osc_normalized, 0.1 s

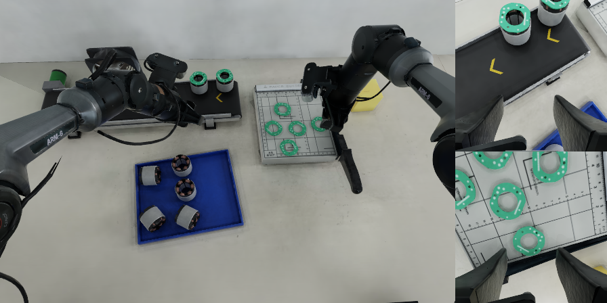R 461 -239 45, 5 5 -100, 96 -28 4, 52. L 468 104 65, 42 -26 -87, -49 -87 2, 54. Camera 89 9 589, 46 -2 -89, -4 -100 0

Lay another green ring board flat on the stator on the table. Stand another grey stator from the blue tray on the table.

[0.000, 0.000, 0.000, 0.000, 0.000, 0.000, -0.07, -0.089, 0.003, -0.011, 0.014, 0.025, -0.009, -0.10]
